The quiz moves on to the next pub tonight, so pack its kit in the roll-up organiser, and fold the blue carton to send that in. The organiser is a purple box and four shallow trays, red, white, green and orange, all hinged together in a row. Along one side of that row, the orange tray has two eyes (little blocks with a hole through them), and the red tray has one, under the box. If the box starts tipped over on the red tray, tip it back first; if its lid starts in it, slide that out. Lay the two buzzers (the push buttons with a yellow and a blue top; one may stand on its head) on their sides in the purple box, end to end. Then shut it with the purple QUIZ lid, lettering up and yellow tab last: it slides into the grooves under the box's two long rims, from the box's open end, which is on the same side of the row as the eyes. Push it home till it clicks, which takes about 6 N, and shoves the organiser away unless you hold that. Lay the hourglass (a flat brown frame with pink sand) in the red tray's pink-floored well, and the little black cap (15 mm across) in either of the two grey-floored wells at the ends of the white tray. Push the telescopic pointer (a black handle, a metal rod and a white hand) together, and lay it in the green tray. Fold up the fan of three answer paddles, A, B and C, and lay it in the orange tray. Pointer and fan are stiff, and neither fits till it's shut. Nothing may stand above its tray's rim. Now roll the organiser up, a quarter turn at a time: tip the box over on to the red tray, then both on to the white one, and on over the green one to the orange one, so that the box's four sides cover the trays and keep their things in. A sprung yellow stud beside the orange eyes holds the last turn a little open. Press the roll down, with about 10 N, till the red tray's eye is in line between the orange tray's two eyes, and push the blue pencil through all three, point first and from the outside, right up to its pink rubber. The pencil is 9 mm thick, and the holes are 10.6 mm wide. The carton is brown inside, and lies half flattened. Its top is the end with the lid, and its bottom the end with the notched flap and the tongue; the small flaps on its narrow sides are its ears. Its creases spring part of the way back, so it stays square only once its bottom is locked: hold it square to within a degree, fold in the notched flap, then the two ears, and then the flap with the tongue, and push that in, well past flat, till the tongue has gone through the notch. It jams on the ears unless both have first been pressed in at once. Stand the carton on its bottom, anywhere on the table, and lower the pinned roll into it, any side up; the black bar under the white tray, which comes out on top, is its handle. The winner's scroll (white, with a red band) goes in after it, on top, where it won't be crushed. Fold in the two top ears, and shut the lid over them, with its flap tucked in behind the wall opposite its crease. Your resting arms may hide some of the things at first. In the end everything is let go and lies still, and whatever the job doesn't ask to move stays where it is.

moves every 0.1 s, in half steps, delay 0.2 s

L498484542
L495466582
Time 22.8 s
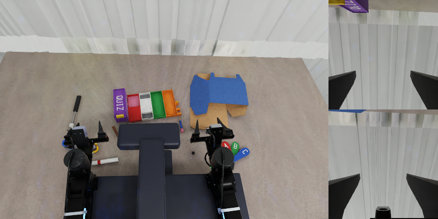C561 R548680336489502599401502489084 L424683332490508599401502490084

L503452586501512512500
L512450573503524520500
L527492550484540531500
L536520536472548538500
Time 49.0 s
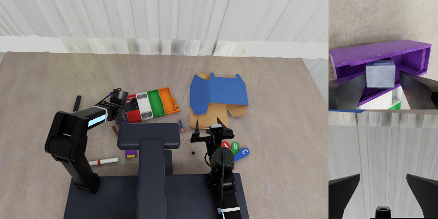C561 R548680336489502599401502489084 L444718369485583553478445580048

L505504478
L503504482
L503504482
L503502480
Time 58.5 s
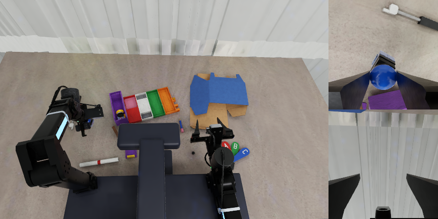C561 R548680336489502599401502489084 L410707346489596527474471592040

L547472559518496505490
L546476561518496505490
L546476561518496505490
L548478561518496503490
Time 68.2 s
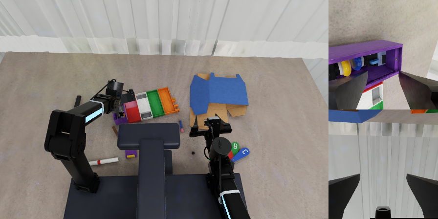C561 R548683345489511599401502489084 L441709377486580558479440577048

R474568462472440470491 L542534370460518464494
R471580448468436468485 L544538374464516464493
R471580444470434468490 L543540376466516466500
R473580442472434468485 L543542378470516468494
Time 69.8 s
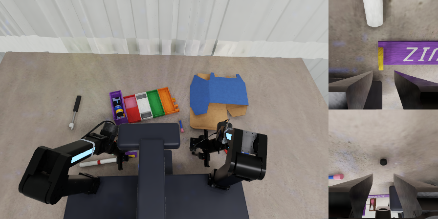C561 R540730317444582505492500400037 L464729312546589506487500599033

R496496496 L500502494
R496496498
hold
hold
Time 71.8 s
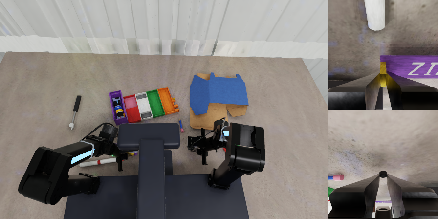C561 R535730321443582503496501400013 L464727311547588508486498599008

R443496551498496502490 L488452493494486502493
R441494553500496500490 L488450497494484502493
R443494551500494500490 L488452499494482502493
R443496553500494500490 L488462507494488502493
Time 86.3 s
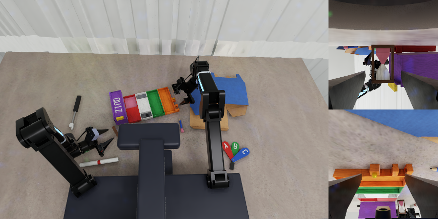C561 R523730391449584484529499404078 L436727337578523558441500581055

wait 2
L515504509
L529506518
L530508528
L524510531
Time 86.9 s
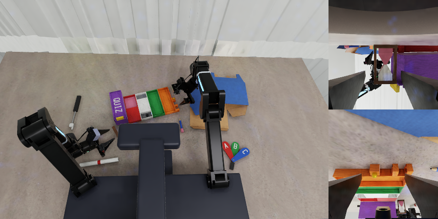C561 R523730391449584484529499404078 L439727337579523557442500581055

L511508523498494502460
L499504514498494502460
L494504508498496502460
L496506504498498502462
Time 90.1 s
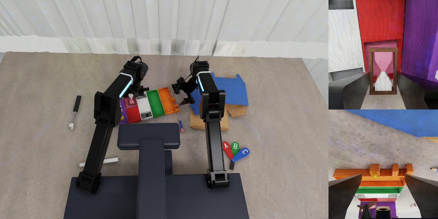C561 R523730391449584484529499404078 L456726389474597503406476475039

L492494504
L494498504
L494498504
hold
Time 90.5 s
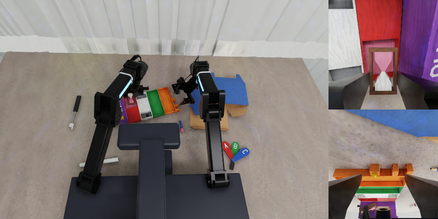C561 R523730391449584484529499404078 L456724390473596504407475474039

hold
hold
hold
hold
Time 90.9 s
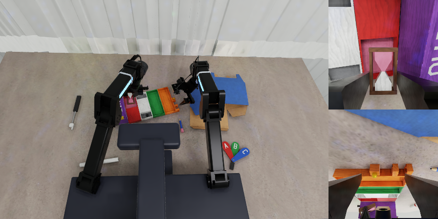C561 R523730391449584484529499404078 L455724390472596504407474474039

L498512498
L496522498502500500490
L496522500
L500510508508500500490
L500506508508500500490
L502508506
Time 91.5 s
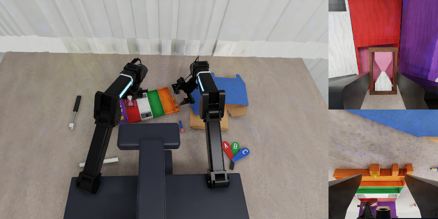C561 R523730391449584484529499404078 L454729388471596502407473474039

L504508506
L504508504
L504508502
L502504502502502498514
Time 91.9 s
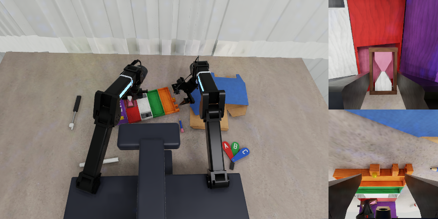C561 R523730391449584484529499404078 L454731389471596504407473473039

L504500504502502498511
L504496502500502498510
L502494502
hold
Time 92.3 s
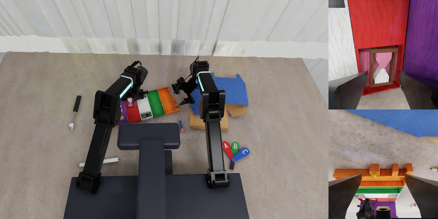C561 R523730391449584484529499404078 L454732389472596505407474473048

hold
hold
hold
hold
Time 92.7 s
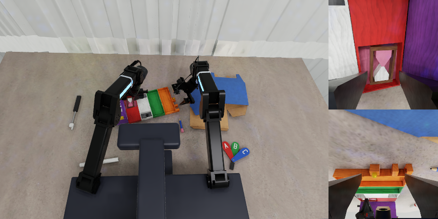C561 R523730391449584484529499404078 L454732390472596505407474474049

hold
L508458494
L515416491502500502500
L489392481504502508500
L456396471503504514500
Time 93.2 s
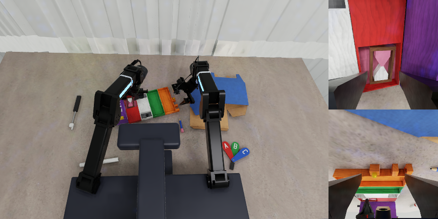C561 R523730391449584484529499404078 L455728389472596505407474474049

L426412466501506518500
L414418469503508520500
L408436466507512516500
L404452462511514515500
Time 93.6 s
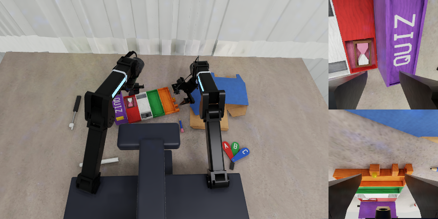C561 R523730391449584484529499404078 L445707383465593507408467477049

L400480466517516511500
L398500470521518509500
L401524474526518504500
L405536478528518498500
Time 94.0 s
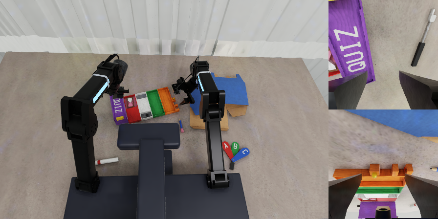C561 R523730391449584484529499404078 L429702373460591514409463482049

L411548483533518492500
L417554485537520490500
L419556487541520486500
L419552489545520485500
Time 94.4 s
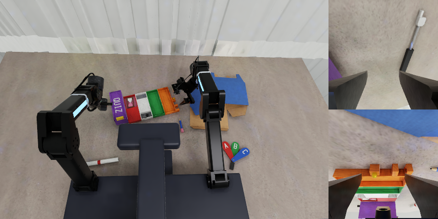C561 R523730391449584484529499404078 L408714363465588532406468486049

L417542489549520481505
L415536489553522479505
L413526487560524474500
L411520481562524472500
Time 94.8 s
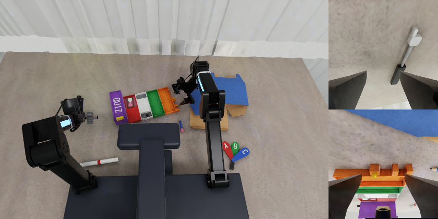C561 R523730391449584484529499404078 L391726356480581555402485487053

L448500495545520485500
L487486509524514497500
L509482519512510503500
L503490510506504500500
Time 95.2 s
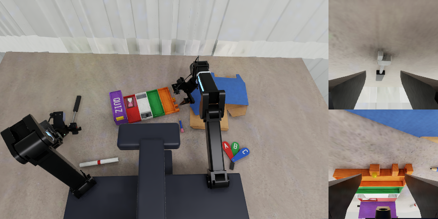C561 R523730391449584484529499404078 L380730352495567574400501493053

L502490508506504500500
L502492506
L502494504
L500496502
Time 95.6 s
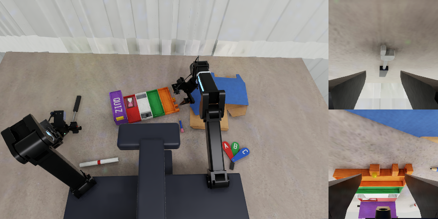C561 R523730391449584484529499404078 L380729353496566575400501494053

hold
hold
L500516500
L500534500
R496512500 L500544500
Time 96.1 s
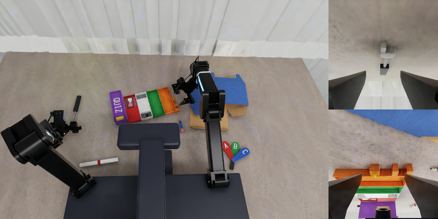C561 R523730391449584484529499404078 L380729354497564576400500495053

R492524500 L500540500
R486528499 L498522502500500502460
R480524499 L498506500500500502460
R476518497 L498470502500498502460
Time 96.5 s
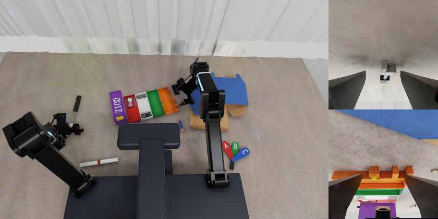C561 R522732391449585484529499404078 L381736354497565576400501495047

R478512497 L500440500500498502479
R478508497 L500422500500500502479
R486502501 L500452498498500500479
R478500499 L506456496494498498490
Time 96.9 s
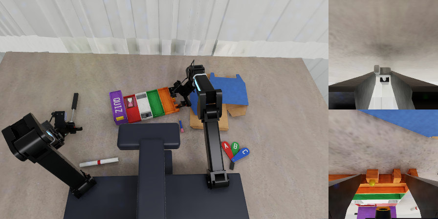C561 R518736390449585483529499404078 L380727354496563577400499495022

R466498496500504506500 L514444495494498498490
R452498493500504508500 L514424501
R454496493497502510500 L508454498
R452494493497502512500 L516462497492494496490
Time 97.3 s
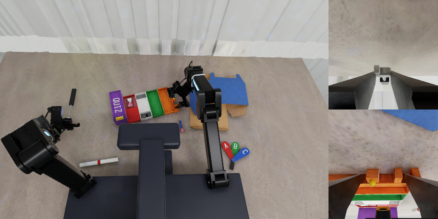C561 R516736390450585485527499404078 L382717354496565576400499496022

R450492493497504514500 L526452496490494495490
R444492491497504516500 L534430500492494500490
R450492493499502514500 L520456499494494500490
R448490495499502514500 L528466496492494498490
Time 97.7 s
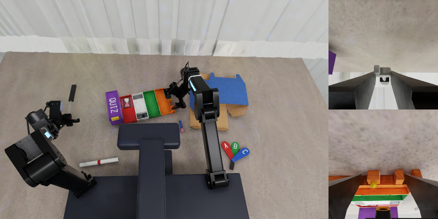C561 R511737388448584485526498403078 L386707354496567574400499495022

R446490493499504514500 L540462496490494497490
R444490493497504516500 L546452501492496500490
R438490492497504518500 L552466501490494499490
R438490492497504518500 L560480498488494499490
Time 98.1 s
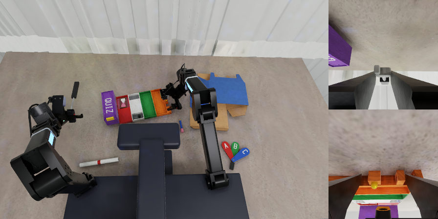C561 R505737387445582485524499403078 L393699354496570572400499494022

R446490493499504516500 L556484499490494497490
R446490493499504514500 L554484501492494500490
R444490493499504516500 L560486502490492499490
R446490493499504516500 L558486503492494500490
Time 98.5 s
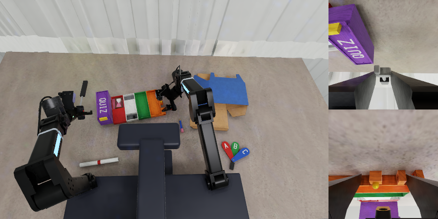C561 R498737386441579486522498402078 L405696354496574567400500494022

R442490493499504516500 L556486503490494499490
R442490493499504516500 L560484502490494501490
R446490495499502514500 L552486501492494502490
R442490493499502516500 L548490501484492499490
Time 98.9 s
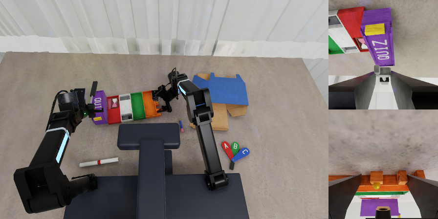C561 R491737384436576487518499402078 L420694355497579561400500495022

R436490490497504516500 L546490501478492501490
R430490490497506518500 L542494499470494500490
R427490488499506518500 L528498494462494500490
R428490490499504518500 L515500491458494499490
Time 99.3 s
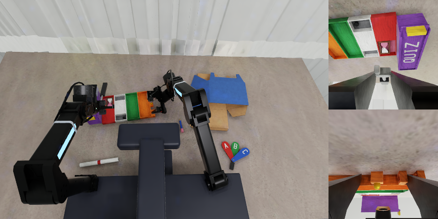C561 R484737383433573488516499401078 L429692356498585553400501495022

R430490492499504516500 L513502489456494499490
R430490490499504518500 L515502487454496499490
R430492490499506518500 L519502485454498499490
R430490492501504518500 L519502483454498499490
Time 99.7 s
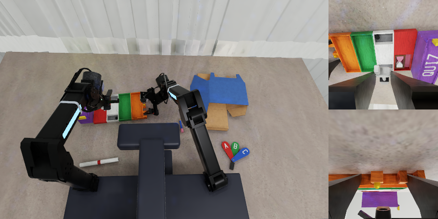C561 R472737380427567490512498401078 L434692356499597526400501493022

R432490492501504516500 L517502483456498499490
R452492495501502512500 L509500485468498500490
R472492498502500508500 L501498486484498501490
R486494501502500506500 L497496490494498502490
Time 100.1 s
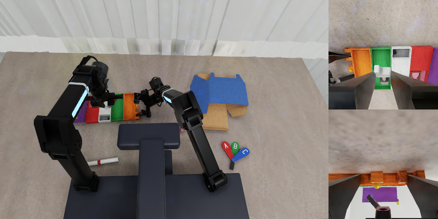C561 R463736379423563492509498400078 L438693355501600504400501493022

R504490502502500502500 L496496496
R514486503 L496496496
R520484503504498498500 L494498496
R514488507 L496500496
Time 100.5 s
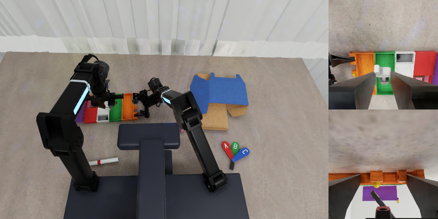C561 R462736378422562492509498400078 L438693354501600500400501493022

R512492505
R512492505
R514490505504500498500
R516490507
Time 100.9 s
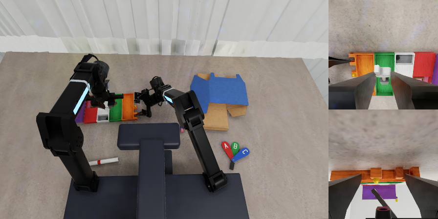C561 R465734378423563491510498400078 L438693354501600499400501492022

R514492507502500496500
R512494507
R508496508
R504496508
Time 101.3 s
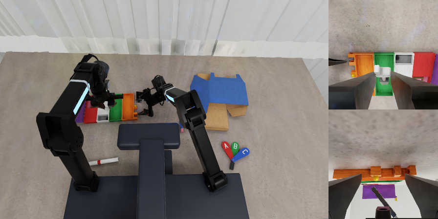C561 R468733378423564491510497401078 L438693354501600499400501492022

R502496508
R500496508
R500498508
R500498508
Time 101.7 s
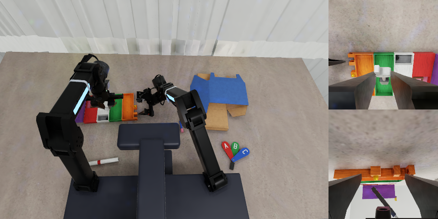C561 R468732378424564491510497401078 L438693354501600499400501492022

R500498508
R500498506
R500498504
hold
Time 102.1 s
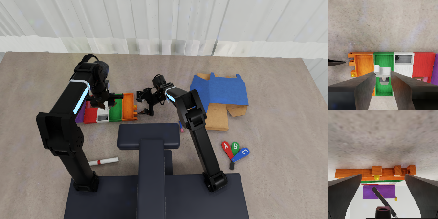C561 R468732379424564491510498400078 L438693354501600499400501492022

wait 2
R540496474492522494500 L497514518486500499490
R579494451483542485500 L494528534472500498490
R600490444477556481500 L492540534474500498490
R599492446475558480500 L495538520484500497490
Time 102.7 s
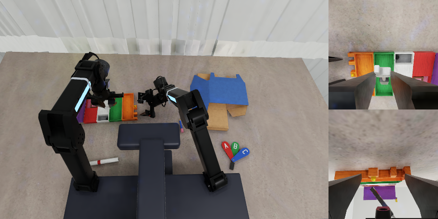C561 R475731373427568497499494400078 L437695358500600493400500491022

R600498440475558482493 L499532518494502498490
R602500438475558482493 L501538522
R602500440477558481492 L501544524
R602500438477556481495 L501544524
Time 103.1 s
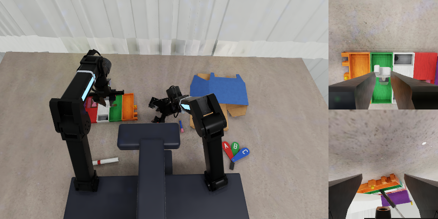C561 R492730363435576509467483407074 L436700361500599486400499491022

R602500436477554483493 L502544526
R604502434475554482495 L502544526
R604504432475554482493 L502546526
R604504428475552482495 L503544524
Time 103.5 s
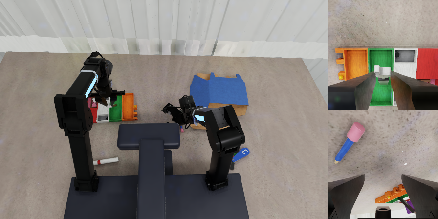C561 R514729350452585519432477430064 L435708366499599485400498491022

R606506428477550483493 L505530516
R607506426477550483495 L506518506
R605506426477548483493 L506508502
R603504424477546483495 L506508502
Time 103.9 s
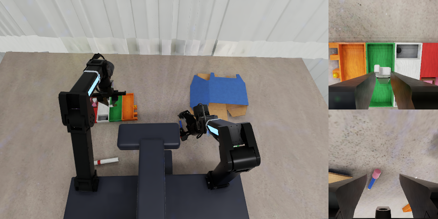C561 R534729337467592520412478458056 L435713369499599486400498491022

R605506422477546483493 L506508494514502497490
R605506422477544485500 L507506488530502498490
R603506422477542485494 L508512502542502499490
R601504422479540485500 L505516520546502501490
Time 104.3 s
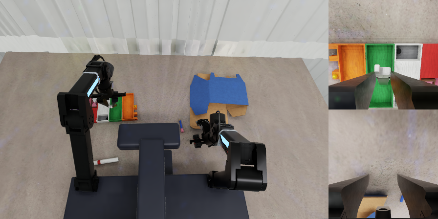C561 R554729324482597515402483490048 L435714367499600493400499491022

R599504420479538487495 L500522534548500503490
R599504420479536487500 L498522536548500503490
R597502420479534487500 L498522534550500505490
R597502422481534487500 L498522534550498505490
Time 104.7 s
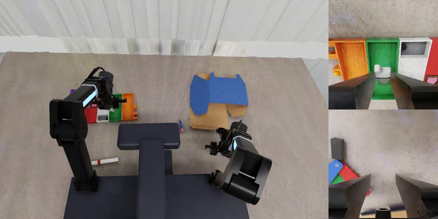C561 R571730313492599508402491516043 L436718367499599515400500492022

R559500451486520493500 L498524530550498505490
R521500479494504498500 L498524526550498503490
R498500496 L499526518552498503490
R496500496 L499526516552498505490
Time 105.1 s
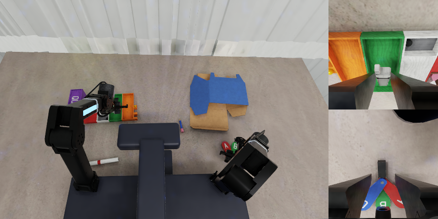C561 R586730302500600500406500534042 L436726370497590543400500493022

R496500496 L499526512552498505490
R496502496 L499526510550498503490
R496502498 L497510512534498502490
R496500498 L497494514518500501490
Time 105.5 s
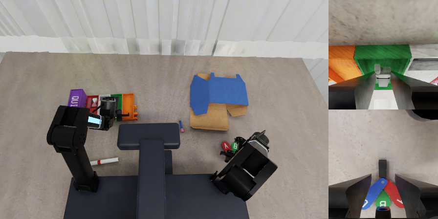C561 R586730302500600500406500533042 L436733369495577564400499492022

L497488512510500501490
L498490508506498500490
L498492506
L498492504
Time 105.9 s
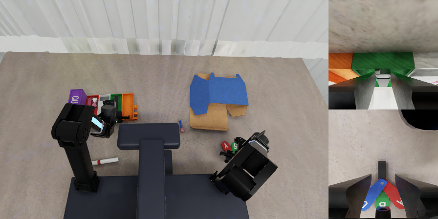C561 R586730301500600500406500533042 L436734370494570571400500492022

L498494504
L500494504
L500496502
hold
